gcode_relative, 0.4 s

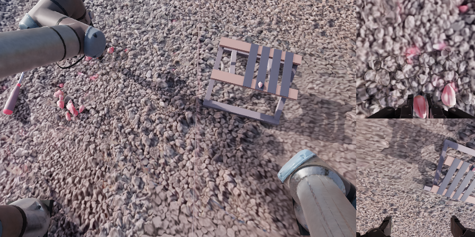R 380 -539 418, 47 2 -88, -2 100 1, 88. L 617 297 42, 0 0 -100, 48 88 0, 21. Camera 66 -5 764, 34 -2 -94, -3 -100 1

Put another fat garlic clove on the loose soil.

T1 G91 G1 X0.0 Y0.0 Z0.0 A0.0 B0.0 C0.0 S87.6
T2 G91 G1 X-0.5 Y0.5 Z-1.1 A0.0 B0.0 C0.0 S0.1
